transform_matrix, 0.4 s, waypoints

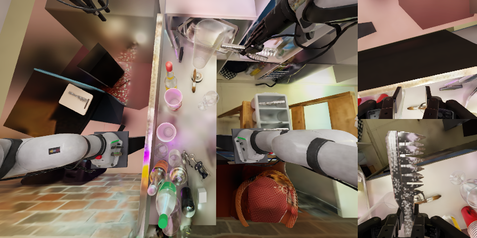R 413 -287 517, 8 15 -98, -94 34 -3, 21. L 548 306 549, -6 -27 -96, 95 -31 2, 41. Camera 58 22 905, 13 -3 -99, -2 -100 3
right matrix: -0.333 -0.939 0.082 0.413 -0.927 0.342 0.153 -0.287 -0.171 -0.025 -0.985 0.517; gripper: 0.021
left matrix: 0.300 0.952 -0.065 0.548 0.913 -0.306 -0.270 0.306 -0.277 0.022 -0.961 0.549; gripper: 0.041

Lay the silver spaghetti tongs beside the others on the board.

right matrix: -0.168 -0.985 0.032 0.371 -0.964 0.171 0.205 -0.213 -0.208 0.003 -0.978 0.515; gripper: 0.000
left matrix: 0.241 0.968 -0.063 0.524 0.940 -0.249 -0.233 0.174 -0.242 -0.003 -0.970 0.580; gripper: 0.042
